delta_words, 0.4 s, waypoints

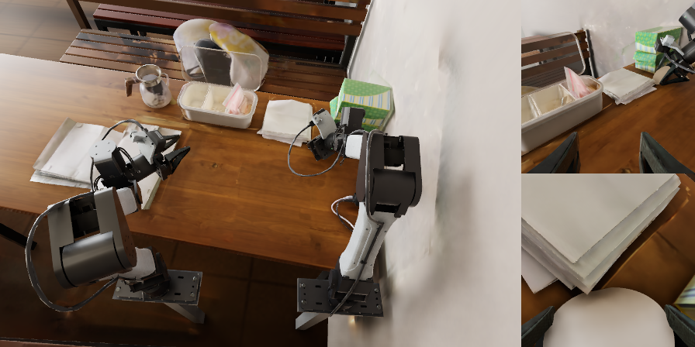R 210 796 612, -28 72 64, 81 -18 55, 76. L -194 652 480, 73 8 68, 67 9 -73, 44. Camera 823, 2 86 52, 100 -3 0

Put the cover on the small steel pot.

R left 9 up 51 near 25 tipnear 3 cw 1 tipleft 5 close 3 L right 0 open 1
